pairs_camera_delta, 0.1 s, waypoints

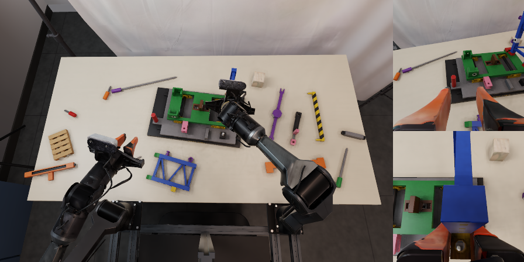R 116 -95 855, 9 -23 97, 99 15 -6, 18. L -208 27 729, 29 -61 74, 95 26 -16, 28. Camera 980, -3 -33 -94

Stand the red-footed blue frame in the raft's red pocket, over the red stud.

R: position x=+1 y=+1 z=-1 rotation rx=+0.1 ry=+0.6 rz=-0.1 grip=-18 | L: position x=-3 y=-1 z=-6 rotation rx=+1.5 ry=-0.9 rz=+0.3 grip=+1
